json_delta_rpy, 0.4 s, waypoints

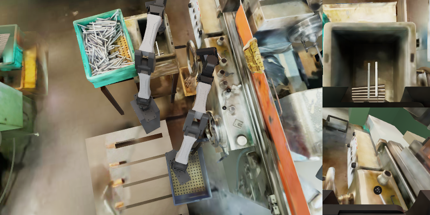R 478 248 158, 65 70 -30, 75 -52 41, 45. L 257 512 190, 10 34 -93, 96 -30 0, 25. Camera -75 -144 1292, 12 22 -97, 88 -48 0

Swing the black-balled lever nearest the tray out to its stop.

{"right": {"position": {"x": -11.8, "y": -4.9, "z": 8.3}, "rotation": {"roll": 0.3, "pitch": 1.6, "yaw": 1.1}, "grip": 0.59}, "left": {"position": {"x": 0.0, "y": 0.0, "z": -0.1}}}
